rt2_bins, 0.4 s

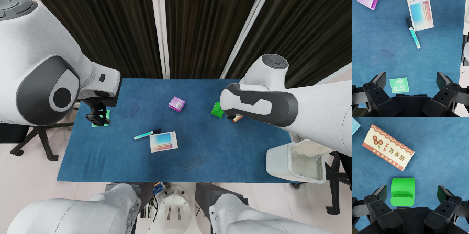R 457 -237 121, 1 0 -100, -95 33 -1, 85. L 329 255 304, 0 2 -100, -100 -2 0, 85. Camera 149 10 750, 36 3 -93, 9 -100 0

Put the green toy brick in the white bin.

0 142 141 112 128 128 127 1 128 128 128 128 128 128 0
